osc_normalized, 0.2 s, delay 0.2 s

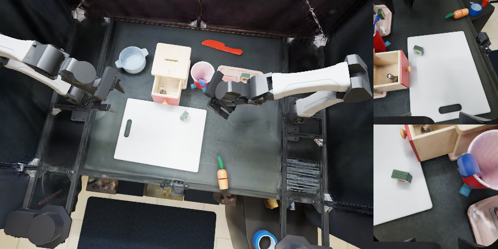R -4 -144 102, 17 47 -86, 94 -35 -1, 66. L -57 238 210, -15 -68 -72, -98 21 0, 74. Camera -294 -23 954, 23 1 -97, 9 -100 1

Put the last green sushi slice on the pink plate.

[-0.056, 0.137, 0.005, -0.017, -0.006, -0.057, -0.78, 0.000, 0.000, 0.000, 0.000, 0.000, 0.000, -1.00]
